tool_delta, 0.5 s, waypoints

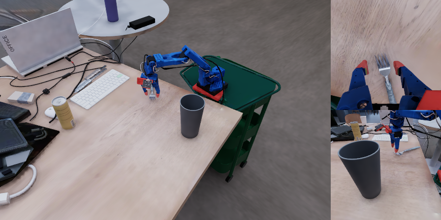R -69 671 801, -10 99 -5, -99 -10 10, 46. Camera 724, 0 69 72, 100 1 0

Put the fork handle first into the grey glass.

R488492531502499500499
